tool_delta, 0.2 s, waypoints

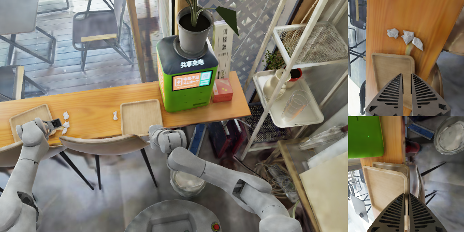R -110 1103 502, -32 83 46, 12 51 -85, 8. L -631 1127 524, -35 86 37, 40 49 -77, 21. Camera 1182, 0 88 48, 100 0 0

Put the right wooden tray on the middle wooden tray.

R504489497499500501492 L502502501500501500501
